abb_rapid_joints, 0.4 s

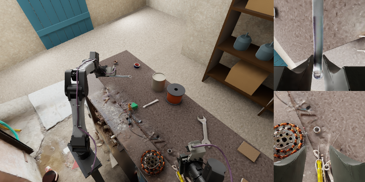R joints 25 82 48 5 -33 -17, 325 -66 139, 44 80 -41, 88 -48 0, 41. L joints 49 125 104 -34 21 91, 391 715 92, 62 16 -77, -56 -60 -58, 16. Camera -4 -133 845, 45 53 -72, 76 -65 0
T_ROB_R: MoveAbsJ [25.0,82.4,47.7,5.5,-32.7,-16.6], vmax, fine, tool0;
T_ROB_R: g_MoveTo 41.3;
T_ROB_L: MoveAbsJ [48.7,124.7,104.0,-34.5,20.9,91.4], vmax, fine, tool0;
T_ROB_L: g_MoveTo 16.1;

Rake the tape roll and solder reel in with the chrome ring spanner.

T_ROB_R: g_MoveTo 42.1;
T_ROB_L: MoveAbsJ [44.2,126.5,99.9,-6.9,7.9,81.5], vmax, fine, tool0;
T_ROB_L: g_MoveTo 0.0;
